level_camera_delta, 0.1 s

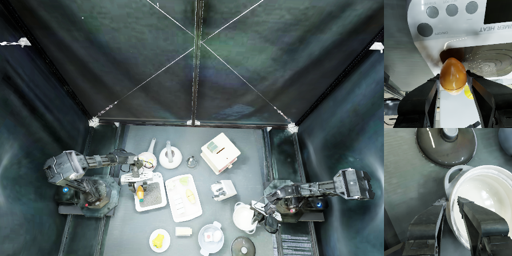R 323 1200 75, -41 73 -55, -90 -21 39, 13. L -238 1186 215, 7 84 -54, 99 0 14, 33. Camera 1241, 2 90 44, 100 -2 0

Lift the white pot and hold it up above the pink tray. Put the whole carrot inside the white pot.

R505501499499500498487 L500500500500500500494
